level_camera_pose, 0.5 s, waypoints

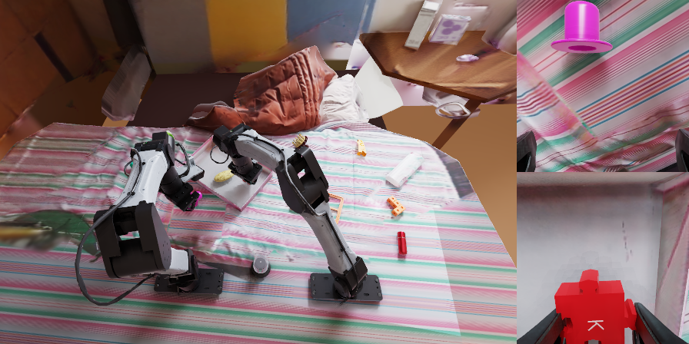R -45 797 508, 13 98 11, 80 -4 -60, 42. L -255 728 387, 0 100 2, 80 1 -59, 90. Camera 842, -1 83 56, 100 2 0
R489699377513598511580496440042 L436682347500600502580501441090

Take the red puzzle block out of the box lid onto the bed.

R503684354510599513580500439028 L440682352502600503577500436089
